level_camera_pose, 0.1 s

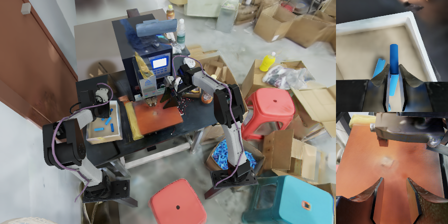R -38 746 518, -88 27 -39, -40 0 92, 37. L -353 835 527, 13 72 68, 98 0 -18, 13. Camera 887, -2 85 53, 100 2 0
R490686379412527461460500592037 L412709382513572568598500482013

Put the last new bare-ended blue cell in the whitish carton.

R490686379412526461460500592037 L412710382513573567598500481027
